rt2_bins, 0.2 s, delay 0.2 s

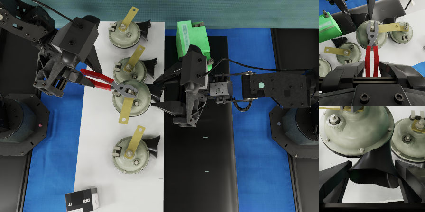R 25 5 269, 9 88 -47, 100 -10 0, 48. L 41 138 323, -21 -46 -86, -94 35 4, 28. Camera -166 -4 811, 28 0 -96, 1 -100 0

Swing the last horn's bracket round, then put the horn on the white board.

0 128 128 128 128 128 128 239 119 128 128 128 127 158 255
